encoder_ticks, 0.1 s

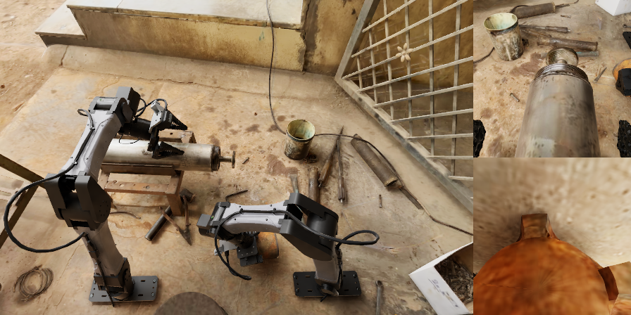R joints 69 110 70 -74 11 -25, 113 -101 38, 3 -44 -90, 100 10 -2, 94. L joints -6 110 110 -80 65 79, 364 122 282, -2 -90 -43, -100 3 0, 93. Camera -151 -36 938, 56 -1 -83, -2 -100 -1
2835,3294,2841,1208,2170,1762,94,1984,3302,3301,1142,2782,2946,93

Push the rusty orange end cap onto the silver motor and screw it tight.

2843,3296,2862,1201,2167,1768,94,1984,3302,3301,1142,2782,2946,94
